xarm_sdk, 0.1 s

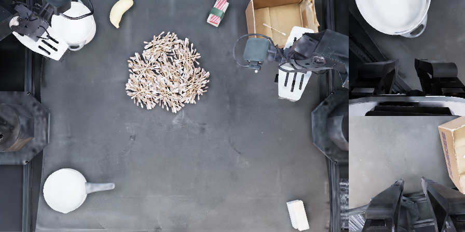R 126 -246 143, 0 -1 -100, 97 -24 0, 24. L 198 329 99, -1 1 -100, -57 -82 0, 25. Camera -9 7 858, 5 1 -100, 0 -100 -1
right.set_servo_cartesian([125.7, -246.0, 143.2, 179.9, 0.8, 75.9])
right.set_gripper_position(322)
left.set_servo_cartesian([198.0, 329.1, 98.6, 180.0, 0.6, -34.7])
left.set_gripper_position(328)

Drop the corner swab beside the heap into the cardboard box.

finish()
